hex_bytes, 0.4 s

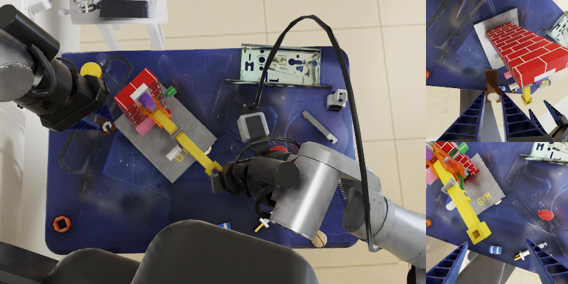R 47 973 130, -31 91 28, 94 25 24, 92. L -198 934 211, 33 94 -8, 84 -26 47, 26. Camera 1166, 0 98 18, 100 0 0

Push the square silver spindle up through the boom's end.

7358C77C07C77259881CB62392076674875A69EFFF
